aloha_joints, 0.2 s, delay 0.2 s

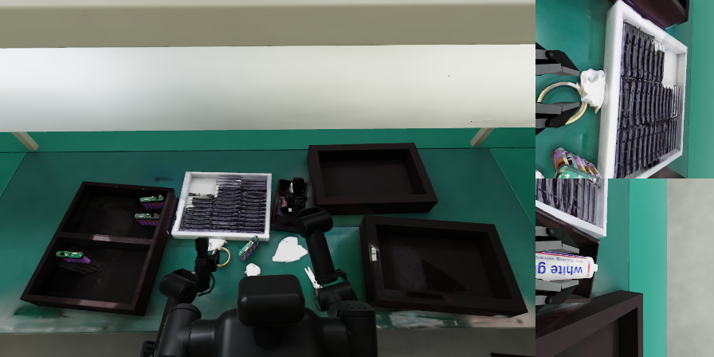R joints -29 -2 14 -92 -25 56 -27, 648 -126 172, 85 0 -53, -1 -100 0, 38. L joints 18 23 5 -138 53 65 37, 379 243 100, 70 0 -71, 2 -100 2, 37. Camera -94 1 1337, 57 0 -82, -1 -100 0
[0.308, 0.399, 0.083, -2.409, 0.926, 1.142, 0.645, 0.34, -0.512, -0.034, 0.245, -1.612, -0.434, 0.973, -0.478, 0.35]

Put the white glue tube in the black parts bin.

[0.256, 0.411, 0.021, -2.273, 0.975, 1.098, 0.745, 0.34, -0.512, -0.034, 0.245, -1.612, -0.434, 0.973, -0.478, 0.15]
